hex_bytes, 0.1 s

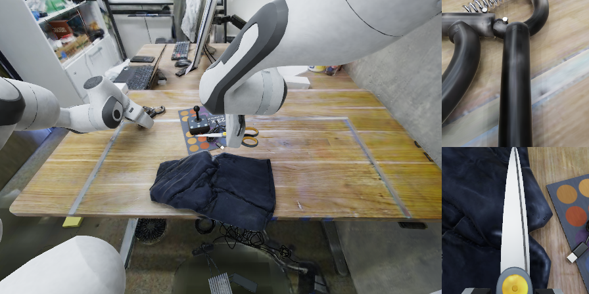R 17 445 478, -22 98 0, 0 0 100, 25. L -372 599 720, 19 92 34, 87 0 -49, 21. Camera 616, -1 73 69, 100 2 0

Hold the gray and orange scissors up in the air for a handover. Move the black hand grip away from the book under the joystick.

7F47EF7EE8047DE829FFF800800800800800800FFF
